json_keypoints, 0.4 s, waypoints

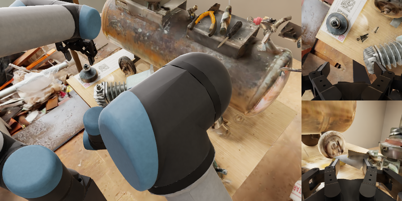R 267 7 51, 32 -95 -7, -95 -32 5, 47. L 418 396 190, 0 -1 -100, 0 -100 1, 85. Camera -112 -17 729, 60 16 -79, 25 -97 -1
{"right": {"points": [228.5, 120.9, 59.2, 298.4, 18.2, 49.4, 235.2, -3.4, 52.6]}, "left": {"points": [418.2, 397.1, 310.0, 417.5, 343.9, 190.3, 417.9, 448.8, 189.7]}}

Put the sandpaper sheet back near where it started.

{"right": {"points": [222.9, 132.2, 58.2, 290.2, 29.9, 39.1, 231.9, 9.7, 41.7]}, "left": {"points": [418.3, 397.2, 310.1, 417.6, 343.8, 190.5, 417.9, 448.8, 189.7]}}
